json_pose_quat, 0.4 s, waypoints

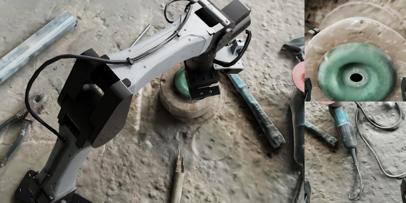R 275 -277 295, 46 1 -89, -3 -100 -2, 98. L 399 61 88, 4 0 -100, -78 -62 -3, 98. Camera 54 6 804, 32 16 -93, 44 -90 0
{"right": {"position": [0.275, -0.277, 0.295], "rotation": [0.007, -0.972, 0.015, -0.235], "gripper": 0.098}, "left": {"position": [0.399, 0.061, 0.088], "rotation": [0.009, -0.900, 0.435, -0.020], "gripper": 0.098}}

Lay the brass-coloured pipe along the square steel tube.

{"left": {"position": [0.349, 0.046, 0.128], "rotation": [-0.008, -0.940, 0.334, -0.068], "gripper": 0.089}}
